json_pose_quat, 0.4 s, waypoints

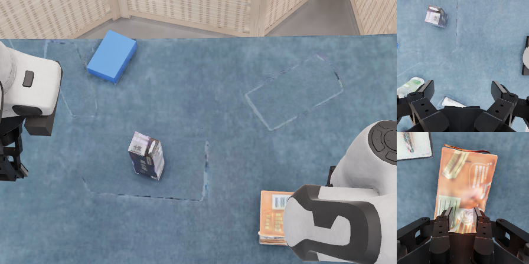R 305 -248 76, 0 0 -100, -99 -14 0, 32. L 331 249 303, 0 0 -100, -100 2 0, 85. Camera 26 -11 1013, 42 1 -91, 3 -100 0
{"right": {"position": [0.305, -0.248, 0.076], "rotation": [0.001, -0.754, 0.657, -0.001], "gripper": 0.032}, "left": {"position": [0.331, 0.249, 0.303], "rotation": [0.003, 0.699, -0.715, 0.000], "gripper": 0.085}}

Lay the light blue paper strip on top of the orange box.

{"right": {"position": [0.305, -0.248, 0.101], "rotation": [0.001, -0.753, 0.658, -0.001], "gripper": 0.040}}
